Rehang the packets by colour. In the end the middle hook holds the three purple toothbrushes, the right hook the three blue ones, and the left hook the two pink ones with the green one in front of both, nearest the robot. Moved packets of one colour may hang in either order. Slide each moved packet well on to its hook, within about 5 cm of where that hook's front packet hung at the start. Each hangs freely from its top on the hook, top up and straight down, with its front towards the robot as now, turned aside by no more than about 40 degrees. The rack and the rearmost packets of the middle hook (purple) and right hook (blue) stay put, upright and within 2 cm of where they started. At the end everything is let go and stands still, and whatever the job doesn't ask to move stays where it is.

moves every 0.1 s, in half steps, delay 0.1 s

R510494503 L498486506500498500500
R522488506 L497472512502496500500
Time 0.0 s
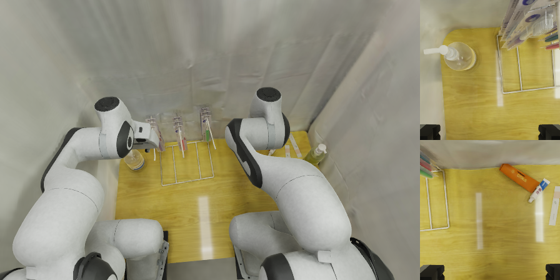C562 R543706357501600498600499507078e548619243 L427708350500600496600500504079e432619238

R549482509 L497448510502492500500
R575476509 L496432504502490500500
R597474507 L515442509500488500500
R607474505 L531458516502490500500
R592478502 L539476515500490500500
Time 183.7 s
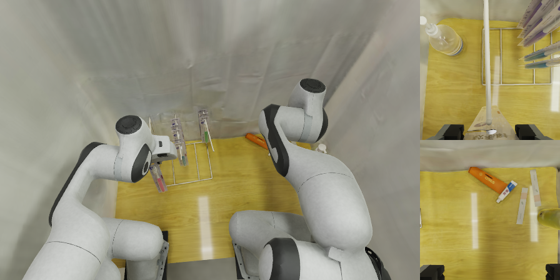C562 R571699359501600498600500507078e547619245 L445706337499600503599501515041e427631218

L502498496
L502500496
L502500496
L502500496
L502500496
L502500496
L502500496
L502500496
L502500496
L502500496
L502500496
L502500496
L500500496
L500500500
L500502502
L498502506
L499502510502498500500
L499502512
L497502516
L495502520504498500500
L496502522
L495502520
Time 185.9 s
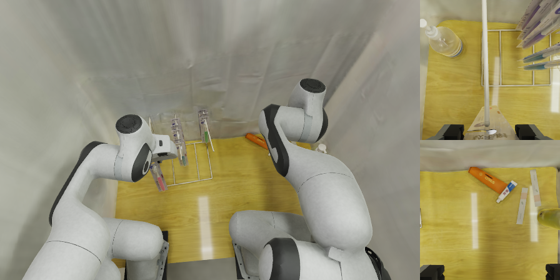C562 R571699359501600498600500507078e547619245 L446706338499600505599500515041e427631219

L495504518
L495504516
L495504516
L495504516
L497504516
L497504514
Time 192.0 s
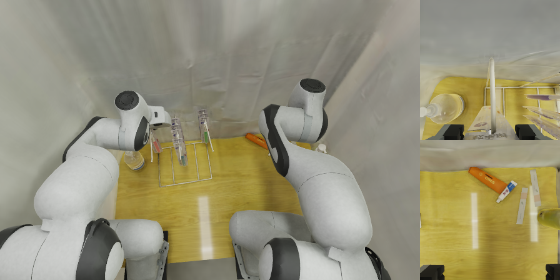C562 R571699359501600498600500507078e547619245 L437708376496597525599501515041e433614254

L503508522
L503508522
L503508522
L503510518
L503508514
L503506508
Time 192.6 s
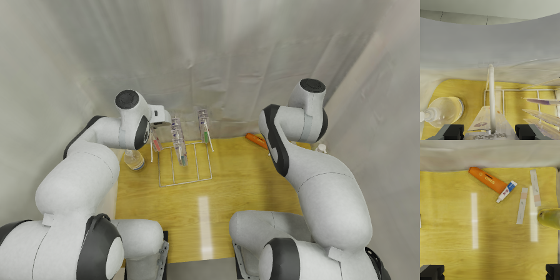C562 R571699359501600498600500507078e547619245 L437709378496597525599500515041e433614256

L502500502
hold
L502500494
L502500494
L502500494
L502500494
L502500494
L502500494
L502500494
L502500494
L502500494
L502500494
L502500494
L502500494
L502500494
L502500494
L502500494500498500533
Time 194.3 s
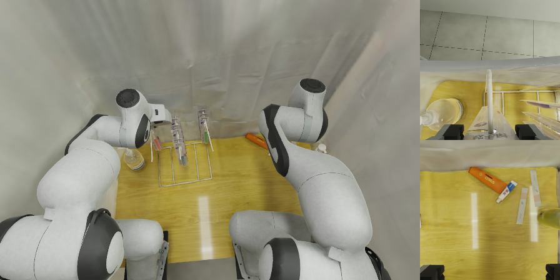C562 R571699359501600498600500507078e547619245 L437709379496597525599500515041e433614258

L502500496500498500533
L500482506500498500523
L499462518498498498500
L497436512496498498500
L496416502492498499500
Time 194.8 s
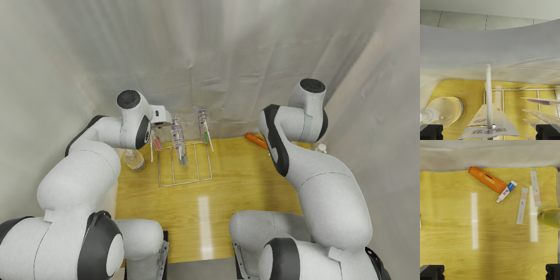C562 R571699359501600498600500507078e547619245 L437708378495597524599501515074e433614256

L518422501492498497500
L542434499494500496500
L573460509496500494500
L596480520494500494500
L596492526494498494500
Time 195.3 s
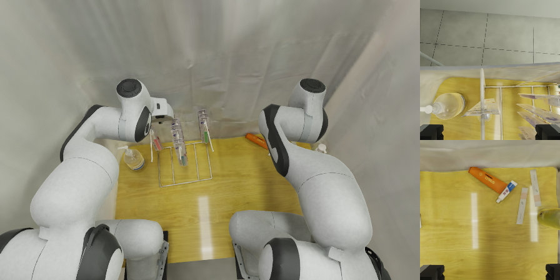C562 R571699359501600498600500507078e547619245 L443698376494597522599503514074e433615252

L599494533493498492500
L601498541491498493500
L606500549491498491500
L587500546489498491500
L589502546489498491500
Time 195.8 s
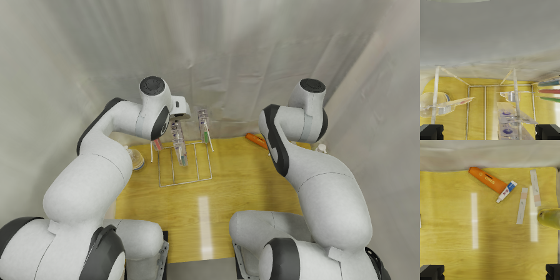C562 R571699359501600498600500507078e547619245 L459697378494597522599503514074e435614256

L593502546489498493500
L605500545489498493500
L589500540491498493500
L593502540491498493500
L593502540491498493500
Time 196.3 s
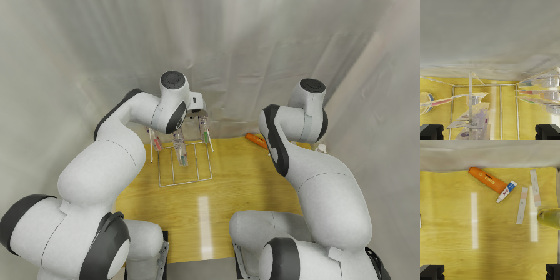C562 R571699359501600498600500507078e547619245 L473697382495598520599502514074e437613264

L601502539490498495500
L605506535490498495500
L602510531490498497500
L576510529492498497500
L554522524492498499500
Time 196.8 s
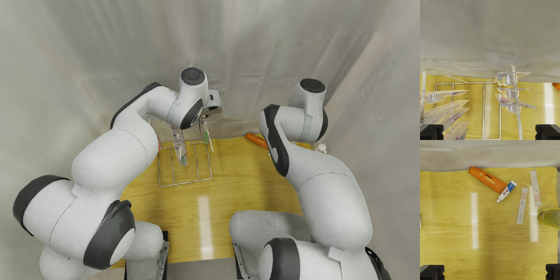C562 R571699359501600498600500507078e547619245 L489698383497598518599501514074e439613271

L536532522494498498500
L525528520494498498500
L522532523
L522532527
L520534529
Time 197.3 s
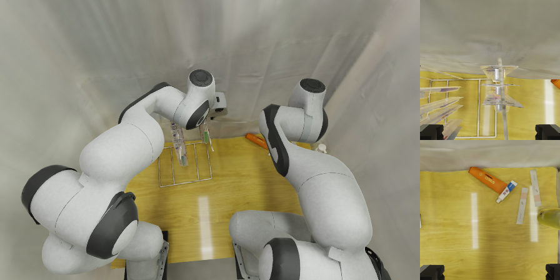C562 R571699359501600498600500507078e547619245 L492702383496599516599502514074e440613275

L520534529
L518532529
L518528527
L518524525
L516522525
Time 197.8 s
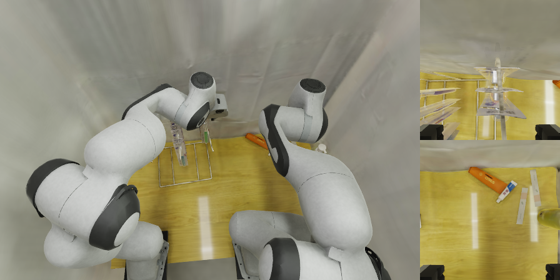C562 R571699359501600498600500507078e547619245 L492706384496599515599502514074e440614278

L516520525
L516520527
L516516527
L516514525
L516510525
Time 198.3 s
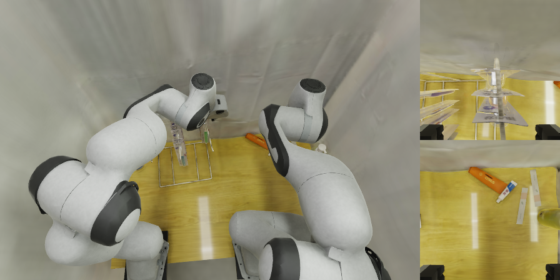C562 R571699359501600498600500507078e547619245 L492708385496599515599502514074e440614280

L516510523
L516508523
L514508523
L513508521
L511506519
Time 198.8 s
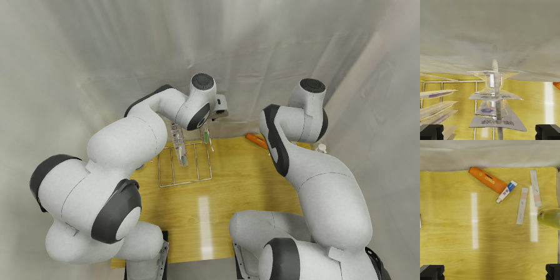C562 R571699359501600498600500507078e547619245 L493709386497599516599501514074e440614282

L509502513
L505500508
hold
L496496496
L494496494
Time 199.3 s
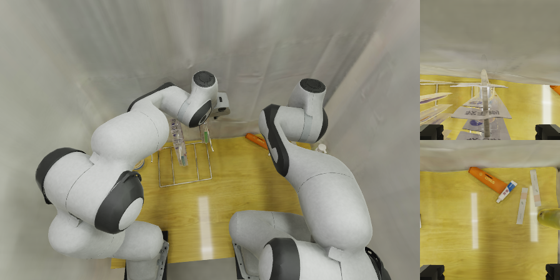C562 R571699359501600498600500507078e547619245 L495710388498599515599500515074e441615285

L494496494
L496496494
L496496494
L496496494
L496496494
L496496494
L496496494
L496496494
L496498494
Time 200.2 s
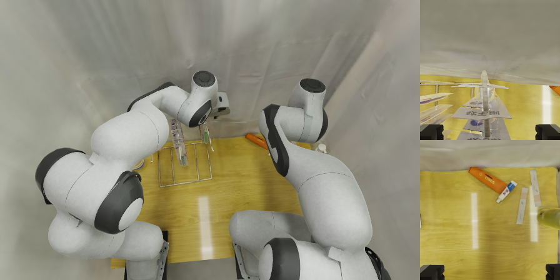C562 R571699359501600498600500507078e547619245 L495709388498599515599500515074e441615285

L496500494
L496502494
L498502496
hold
hold
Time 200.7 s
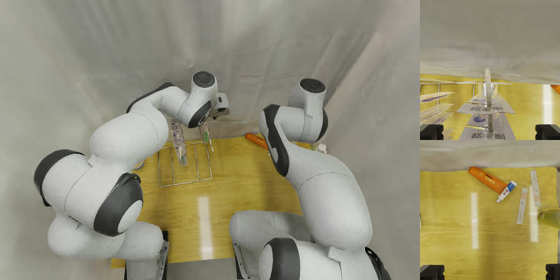C562 R571699359501600498600500507078e547619245 L494709388497599515599500515074e441615284

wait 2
L500500502500500500495
L500500502500500500495
L500500502500500500495
L500500502500500500495
L500500502500500500495
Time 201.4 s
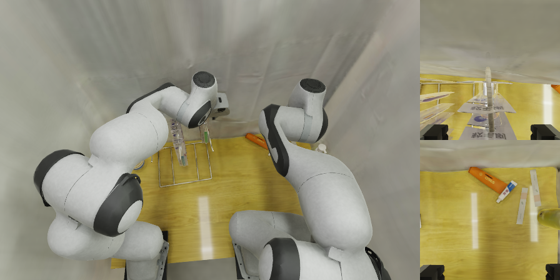C562 R571699359501600498600500507078e547619245 L494709388497599515599500515057e441615284

L500500502500500500495
L502500502500500500495
L502500500500500500495
L502500500500500500495
L502500500500500500495
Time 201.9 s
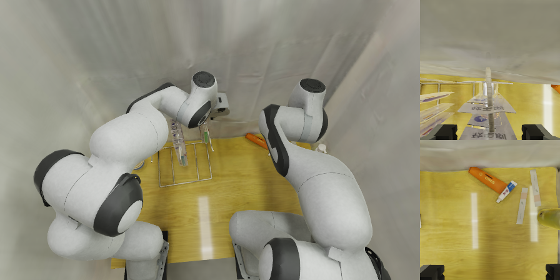C562 R571699359501600498600500507078e547619245 L494709388497599515599500515044e441615284

L502500500500500500495
L502500500500500500495
L502500502500500500495
L502500500500500500495
L502500500500500500495
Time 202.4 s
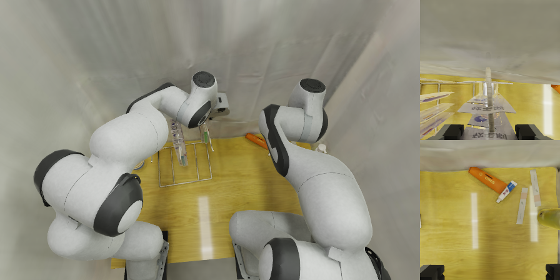C562 R571699359501600498600500507078e547619245 L494709388497599515599500515041e441615284

L502500502500500500495
L502492504500500500507
L504486506
L500486502
L496488498
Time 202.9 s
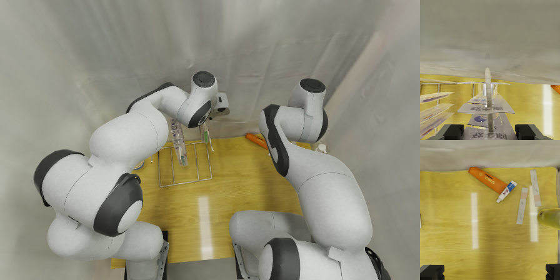C562 R572699359501600498600500507078e547619245 L494708388497599515599500515041e441615283

L497492486
L498494474
L501496460
L504498448
L506498441
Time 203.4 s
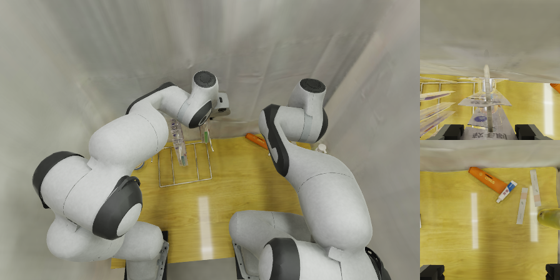C562 R572699359501600498600500507078e547619245 L495708385497599516599501514041e440614281

L508498437
L508498437
L508498437
L508498437
L508498439500496496500
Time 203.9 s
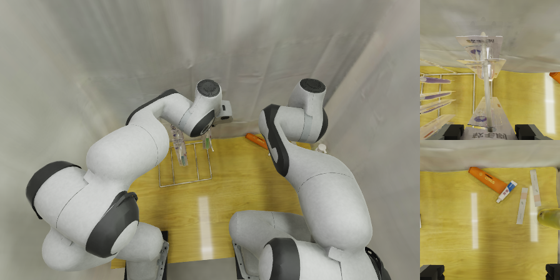C562 R572699359501600498600500507078e547619245 L497708376496599516599502513041e440614274

L508498439
L506498439
L506498439
L506496439
L508496439
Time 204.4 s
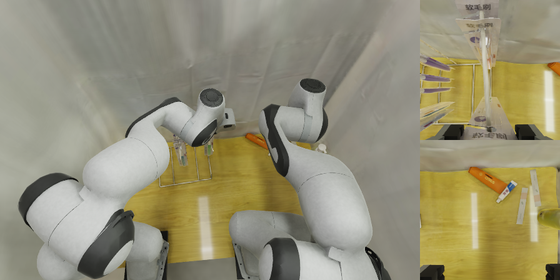C562 R572699359501600498600500507078e547619245 L499707368496599516599502514041e439613267

L508496439
L508498439
L508498439
L506498439
L506498439
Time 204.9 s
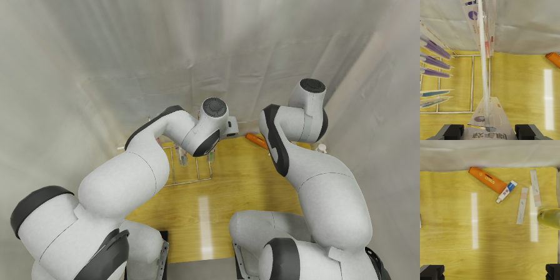C562 R572699359501600498600500507078e547619245 L501707359496599516599502514041e438614260

L506498439
L506498439
L506498441
L506498441
L504498440
